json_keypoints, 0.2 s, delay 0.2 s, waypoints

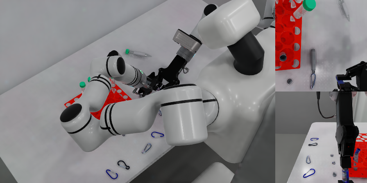R 291 -41 97, 0 82 -58, 100 0 0, 12. L 292 -14 130, 0 -59 -81, 0 -81 59, 1. Camera -217 565 1118, 43 -42 -80, -70 -72 0
{"right": {"points": [290.4, -139.1, 166.7, 274.5, -41.0, 97.5, 306.8, -41.2, 97.4]}, "left": {"points": [291.3, 56.6, 227.5, 291.5, -22.3, 136.5, 291.6, -4.9, 123.9]}}

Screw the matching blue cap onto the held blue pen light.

{"right": {"points": [290.9, -137.9, 168.4, 280.6, -39.7, 99.5, 300.6, -39.7, 99.5]}, "left": {"points": [290.9, 51.8, 222.7, 283.7, -24.5, 129.8, 298.1, -13.3, 121.7]}}
